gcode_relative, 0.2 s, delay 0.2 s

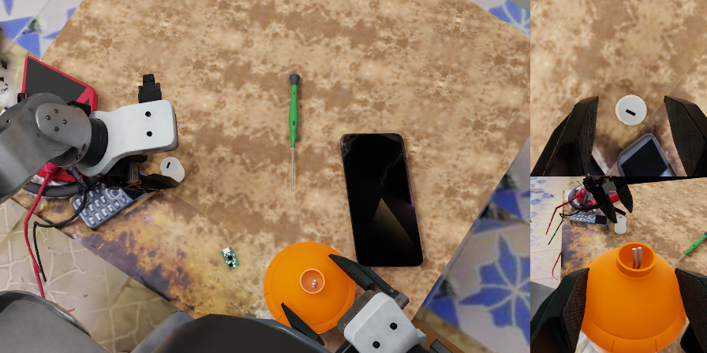R 168 27 126, 16 93 -33, 99 -17 2, 60. L 203 236 47, 40 -44 -80, -74 -67 0, 46. Camera 83 22 754, 23 16 -96, 58 -81 0

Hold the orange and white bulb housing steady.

T1 G91 G1 X0.0 Y0.0 Z0.0 A0.0 B0.0 C0.0 S59.8
T2 G91 G1 X0.2 Y0.3 Z-4.7 A0.0 B0.0 C0.0 S46.6
